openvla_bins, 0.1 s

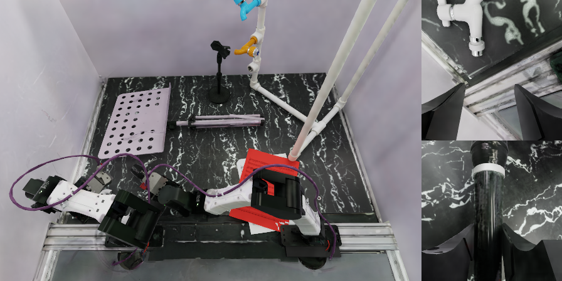R -181 170 936, -69 -29 67, 54 -82 20, 31. L -424 227 873, 3 20 98, 77 62 -15, 58. Camera 949, -2 -52 -86

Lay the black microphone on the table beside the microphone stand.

138 129 124 131 128 128 0 128 128 128 128 128 128 173
